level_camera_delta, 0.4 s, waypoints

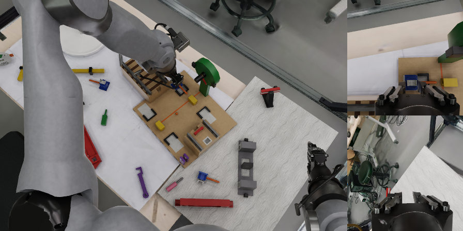R 376 837 241, 18 66 73, 15 71 -68, 22. L 11 977 524, 21 96 18, 64 1 -77, 26. Camera 1016, 0 93 37, 100 0 0

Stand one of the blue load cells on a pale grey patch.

R500500500500500500499 L505500492500500500474
